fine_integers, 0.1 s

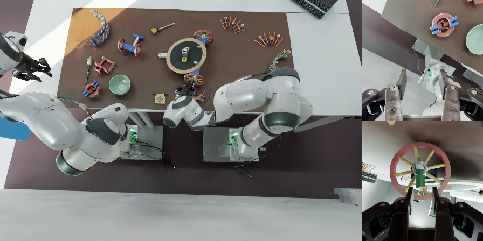R 266 -23 121, 81 -29 -50, 19 95 -25, 30. L 169 651 367, 1 -1 -100, 51 -86 1, 49. Camera -219 11 1142, 25 1 -97, 3 -100 0
26609,-2349,12092,598,21193,-3836,2985,16851,65103,36712,30209,8225,131,4884

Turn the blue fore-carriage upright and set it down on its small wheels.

26522,-2857,12521,493,21149,-3850,2921,16827,65121,36723,30220,8234,125,4924
